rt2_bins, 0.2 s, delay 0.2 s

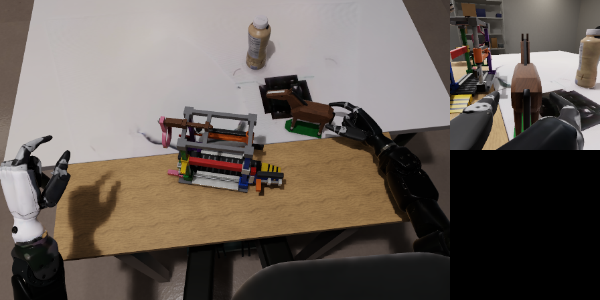R 584 -252 96, 32 95 0, 95 -32 -1, 61, tips -1 78 174, -2 153 179, -14 100 120, -32 100 120, -50 102 118. L 420 344 322, 80 -60 1, 36 50 79, 32, tips -1 97 165, -5 146 174, 7 102 116, 26 106 115, 44 111 111. Camera 117 64 872, 44 -3 -90, -8 -100 0

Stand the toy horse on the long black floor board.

0 129 130 128 129 127 128 207 128 136 127 128 120 128 128 128 128 128 128 128 128 128 128 128 128 128 128 128 128 153 128 128 128 128 129 128 128 128 128 128 128 128 128 128 128
